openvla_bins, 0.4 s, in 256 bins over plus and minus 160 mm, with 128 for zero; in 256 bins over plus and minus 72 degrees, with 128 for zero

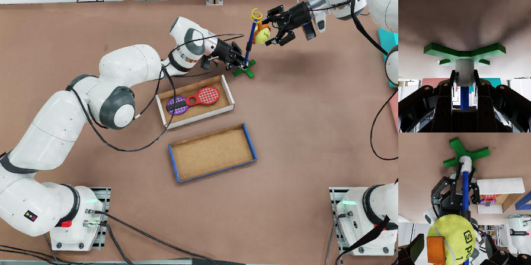R 240 -373 1014, -84 34 42, 19 92 -35, 88. L 199 -298 1153, 84 30 46, 15 -94 32, 28. Camera 1036, -4 -33 -94

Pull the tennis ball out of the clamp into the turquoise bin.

129 128 128 128 128 128 254 128 128 128 128 128 128 0
